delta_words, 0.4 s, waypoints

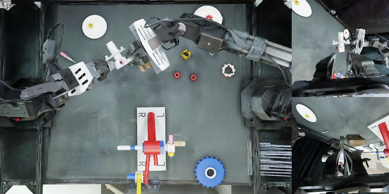R -59 625 152, -64 74 -21, 51 21 -84, 11. L -114 567 114, 59 63 50, 63 -75 21, 44. Camera 832, -1 100 6, 100 1 0

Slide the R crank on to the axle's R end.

R down 3 tipaway 0 close 11 L right 2 down 7 away 1 tipleft 1 open 1
